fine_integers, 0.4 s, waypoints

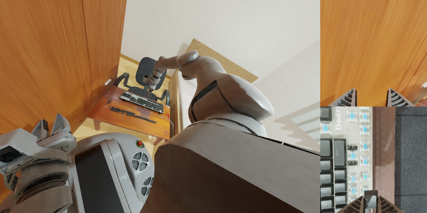R 541 -552 87, 7 -7 -100, 72 -69 10, 14. L 341 67 286, 93 -2 -36, 10 -95 30, 35. Base. Head -43 54. Camera 43 -22 687, 37 -64 -67, -56 -73 39
54119,-55169,8690,28027,12039,535,1354,34136,6707,28560,24106,3748,16530,3499,0,0,0,-7557,9505

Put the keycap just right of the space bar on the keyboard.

54057,-55452,6175,28006,12088,416,1028,34118,6707,28641,24125,3793,16487,3586,0,0,7,-7562,9482
